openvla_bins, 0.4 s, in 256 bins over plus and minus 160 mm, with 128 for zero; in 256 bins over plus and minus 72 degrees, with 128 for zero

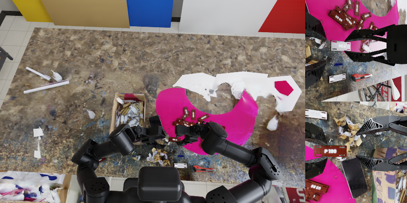R 153 234 1152, -42 37 83, 2 -91 42, 27. L 72 236 1128, 69 32 65, -2 91 -42, 49. Camera 1280, 0 -41 -91

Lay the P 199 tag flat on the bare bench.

128 128 128 128 128 128 37 129 126 131 128 128 128 134
